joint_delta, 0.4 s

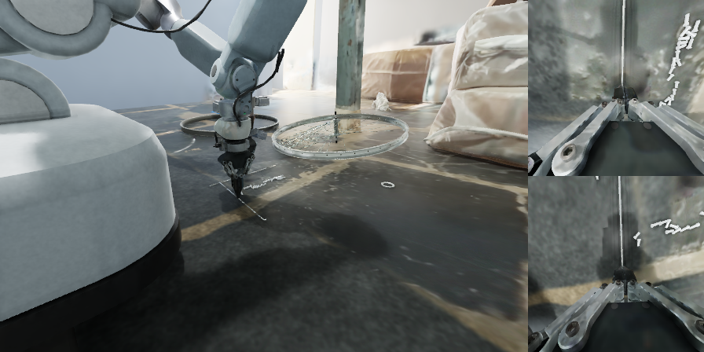R joints 6 78 -114 90 85 -31 19, 244 -71 23, 0 2 -100, 99 -16 0, 1. L joints 15 -69 68 -70 -129 22 -54, 372 69 15, 1 1 -100, 0 -100 -1, 1. Camera -118 -621 338, 59 72 -37, 77 -64 -1

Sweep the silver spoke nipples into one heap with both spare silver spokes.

R509555478485479494475499 L496563504467515518533499
